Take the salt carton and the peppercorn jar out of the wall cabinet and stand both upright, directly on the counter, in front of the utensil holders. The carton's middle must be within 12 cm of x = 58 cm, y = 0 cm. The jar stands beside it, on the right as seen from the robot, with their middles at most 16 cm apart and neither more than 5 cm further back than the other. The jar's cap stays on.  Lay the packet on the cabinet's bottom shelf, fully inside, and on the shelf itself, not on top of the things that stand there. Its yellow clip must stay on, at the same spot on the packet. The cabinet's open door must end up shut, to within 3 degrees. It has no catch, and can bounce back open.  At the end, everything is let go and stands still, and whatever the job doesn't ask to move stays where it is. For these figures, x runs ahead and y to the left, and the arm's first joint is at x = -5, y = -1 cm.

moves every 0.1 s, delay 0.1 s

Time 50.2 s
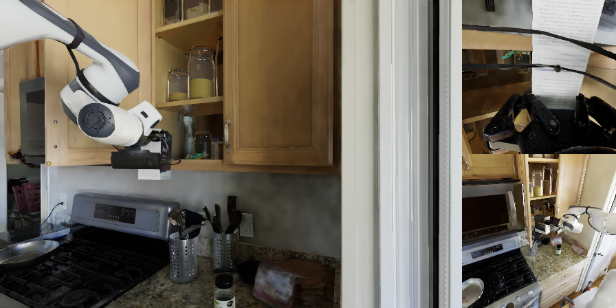C501 R438494456501505600400498501064e393460294

R503505483509497498490
R502499485509497498490
R503502486509497498490
R504504487509497499490
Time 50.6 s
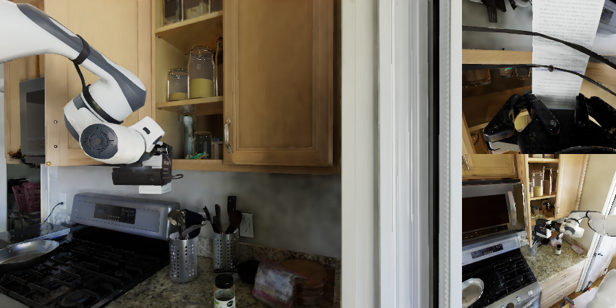C501 R439505453499506600400499499064e394460294

R505509488509498499490
R505502490509498499490
R506503491509498498490
R506504491509498498490
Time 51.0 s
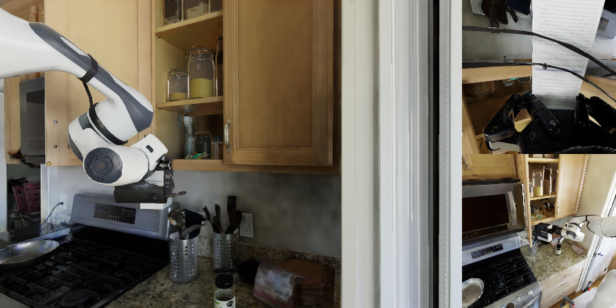C501 R441516451497506600400498497064e395460296

R508508491509498498490
R506501492509499499490
R507503494508499499490
R508504495509499498490
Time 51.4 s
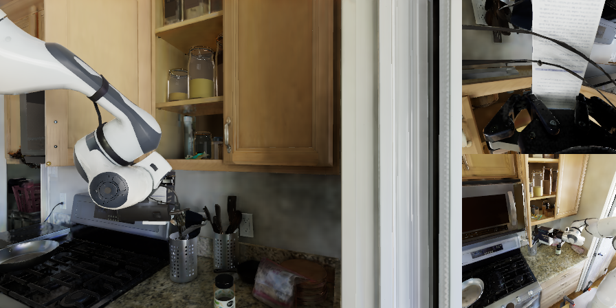C501 R444528449496506600400498496064e397461301

R510508496509499498490
R509501497509499498490
R511504498508500499490
R512505500509500499490
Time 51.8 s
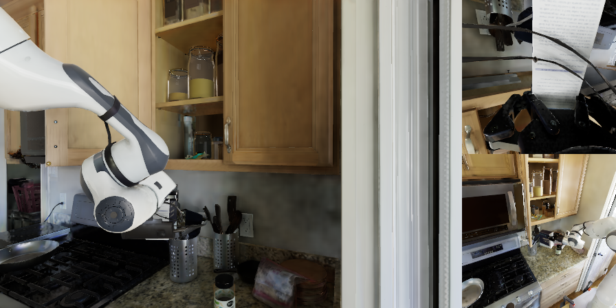C501 R446539447495506600400498495064e399462307

R514508500509500499490
R511501501509500498490
R513503502508500498490
R514504503508500498490
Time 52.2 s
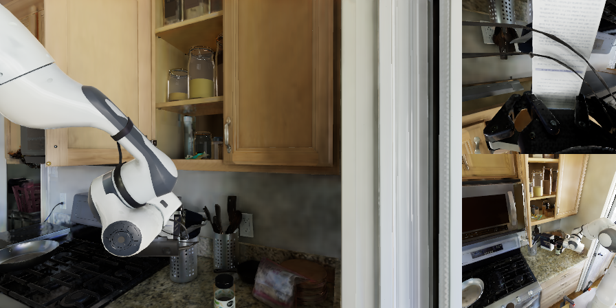C501 R450551447495507600400498495064e402463315

R517507505509500498490
R515499506509500498490
R517502508509500498490
R519504510508500498490
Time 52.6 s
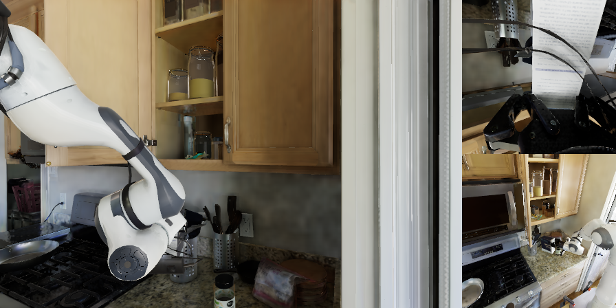C501 R453562446495507600400498495064e405467323

R520508511508501498490
R518501511508501498490
R518504511508500498490e515515521
R518506511508500498490
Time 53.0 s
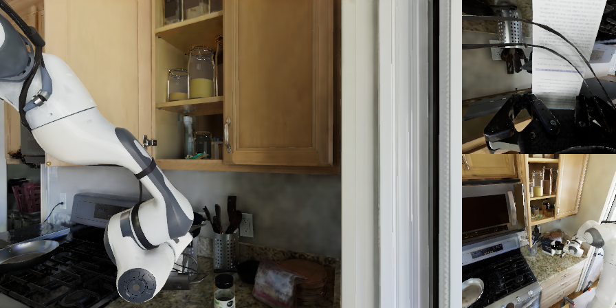C501 R457573446496507600400498496064e409471332

R519509512509500498490
R515501511509500498490
R512501512509500498490
R509499512508500498490
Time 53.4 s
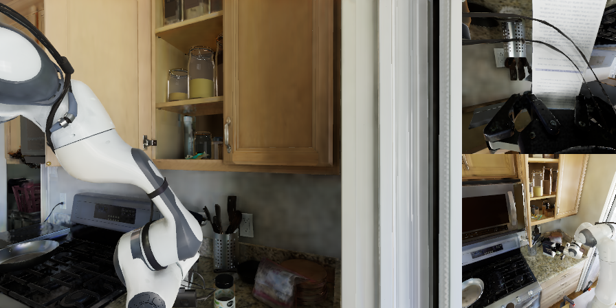C501 R461584447496507600400498496064e414478340

R507496512508500498490e501514518
R507493511509500498490e497513517
R506490510509500498490
R504484510508500498490
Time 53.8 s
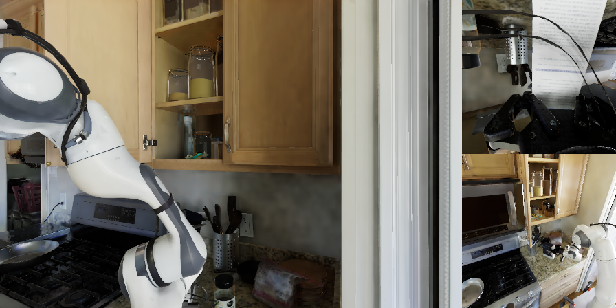C501 R463592447496507600400498496064e416484347

R502481510508499498490
R502477510508499498490e489502507
R502476509508500498490e487502507
R501477509508500499490
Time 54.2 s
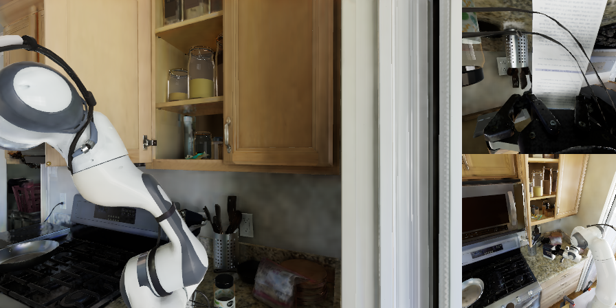C501 R464596447496507600400499496064e416487351

R499479509507499500490
R499479509507499501490
R502476508508500501490e488501506
R503472508508500501490e488499504
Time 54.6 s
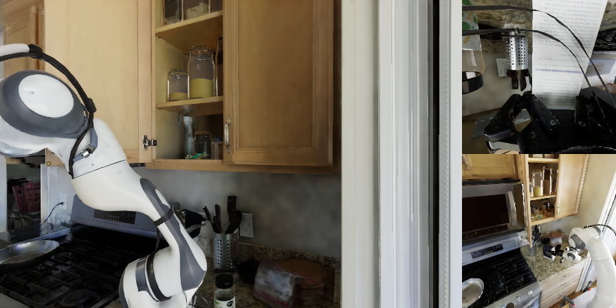C501 R464599448496507600400500496064e414490354

R502470509508500501490
R499469509507499501490
R500468509508499501490
R501467508508500502490
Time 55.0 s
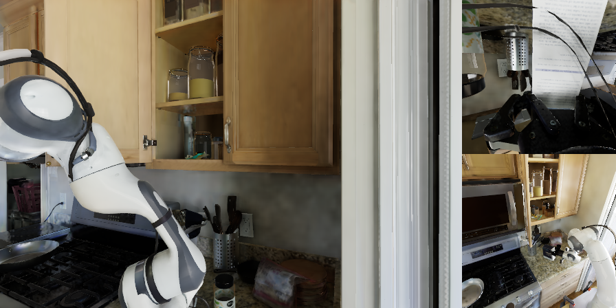C501 R464600448496506600400501496064e412491356

R502472506506500501490
R501480504504500501490
R499487501
R498493499
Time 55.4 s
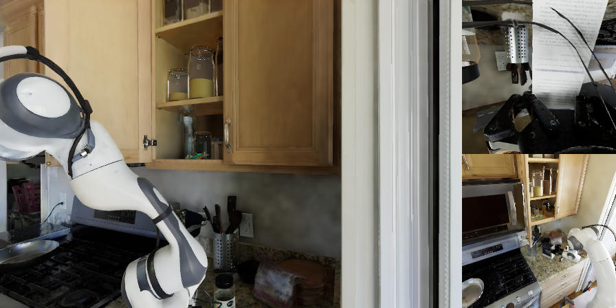C501 R465593450496501600400500496064e411490355

R498498498
R498501497
R498502496
R498502497
